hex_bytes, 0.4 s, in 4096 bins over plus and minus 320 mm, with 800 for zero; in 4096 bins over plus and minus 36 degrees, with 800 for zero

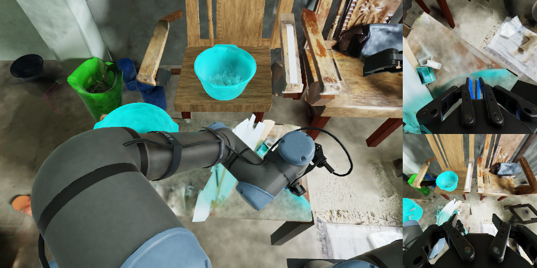R 356 404 371, -1 87 50, 100 1 -1, 87. L 240 818 295, 17 98 10, 52 0 -86, 28. Camera 847, -3 86 50, 100 3 0

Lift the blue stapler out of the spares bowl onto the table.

8008008008008008000087FC80781B800800800FFE
